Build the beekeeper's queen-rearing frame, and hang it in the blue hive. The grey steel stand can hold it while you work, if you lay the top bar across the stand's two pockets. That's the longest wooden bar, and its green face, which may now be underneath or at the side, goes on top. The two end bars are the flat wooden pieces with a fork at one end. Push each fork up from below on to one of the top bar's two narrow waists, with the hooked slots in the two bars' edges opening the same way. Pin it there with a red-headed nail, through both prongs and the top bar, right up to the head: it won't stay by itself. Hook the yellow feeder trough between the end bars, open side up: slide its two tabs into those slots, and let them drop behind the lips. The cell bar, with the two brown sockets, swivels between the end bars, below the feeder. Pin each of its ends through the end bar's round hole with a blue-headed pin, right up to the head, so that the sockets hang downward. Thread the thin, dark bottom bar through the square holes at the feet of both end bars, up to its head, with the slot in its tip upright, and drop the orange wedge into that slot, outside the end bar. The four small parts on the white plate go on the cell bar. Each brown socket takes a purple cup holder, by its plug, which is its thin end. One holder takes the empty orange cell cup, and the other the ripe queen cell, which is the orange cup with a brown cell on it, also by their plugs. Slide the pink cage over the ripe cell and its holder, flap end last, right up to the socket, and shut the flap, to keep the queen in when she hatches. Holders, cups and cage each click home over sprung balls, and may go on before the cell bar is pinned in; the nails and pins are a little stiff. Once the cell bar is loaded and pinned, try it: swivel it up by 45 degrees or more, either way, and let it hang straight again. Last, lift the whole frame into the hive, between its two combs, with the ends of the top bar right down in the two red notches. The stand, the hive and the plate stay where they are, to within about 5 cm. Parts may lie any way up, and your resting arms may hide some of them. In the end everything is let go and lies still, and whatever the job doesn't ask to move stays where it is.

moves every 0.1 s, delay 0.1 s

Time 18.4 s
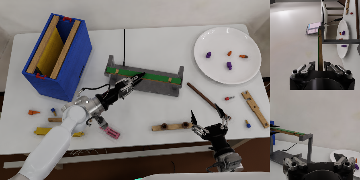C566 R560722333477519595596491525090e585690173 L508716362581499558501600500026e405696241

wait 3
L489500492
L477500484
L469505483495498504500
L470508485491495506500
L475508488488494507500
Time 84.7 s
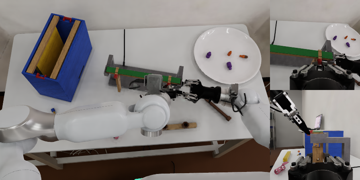C566 R530731356402500519519500598030e610678270 L530718351531574560595474483013e421666292

L500500500500500500490
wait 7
R499499500500500501514 L500499501500500500514
R500499500500500501513 L500499501500500500514
R500499500500500500511 L500500500500500500511
R502499504
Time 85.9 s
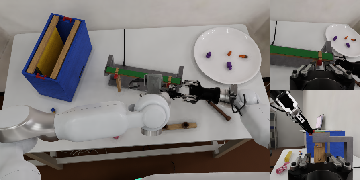C566 R529731355402500518518500598040e610678270 L529717352531574560595474483023e421666292

R502499503
R502499502
R501499501
hold
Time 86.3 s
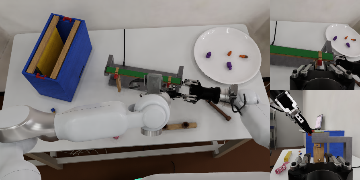C566 R530731356402500518518500598041e610678270 L529718352531574560595474483025e421666292

hold
hold
hold
hold
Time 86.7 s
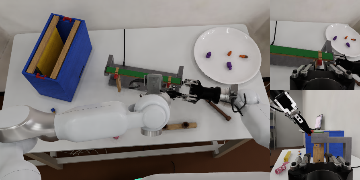C566 R530731356402500518518500598041e610678270 L529718352531574560595474483025e421666292

hold
hold
hold
hold
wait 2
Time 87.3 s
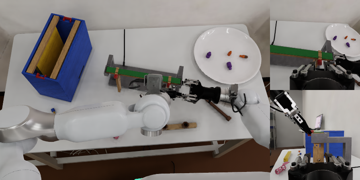C566 R530731356402500518518500598041e610678270 L530718351531574560595474483025e421666292

hold
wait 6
R502500500 L495490492
R503500500 L491479484
R504500499 L480483484499504503522
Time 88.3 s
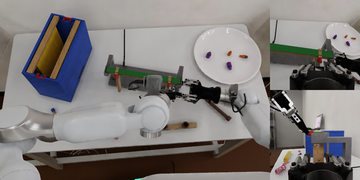C566 R530731356402500518518500598041e610678270 L528716349531575559595474483025e419665291

R504500499 L472494486498509506522
R503500500 L477499494499506504514
R503500500 L479504495499508505500
R503500499e499505495 L473511493497511507500
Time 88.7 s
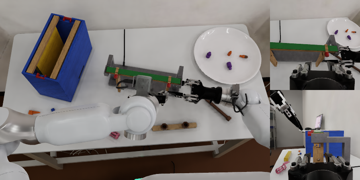C566 R531731356402500518518500598041e610678269 L520714344532578554594480474046e410661288

R503500499e499506495 L471510497498508507500
R502501499 L473509496498509507500
R501502498 L471511494497511508500e477475491
R501502498 L471510498497508506500e480473494
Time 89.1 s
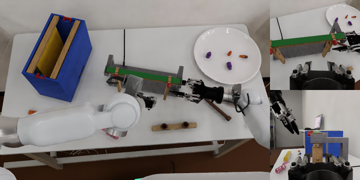C566 R533730356402500519519500598041e610679268 L509718340531584545591488460046e401655284

R501501498 L472510497498509507500
R502501498 L468513496497511509500
R502501498 L472510497497508507500
R503501499 L471510499498508507500e488473495
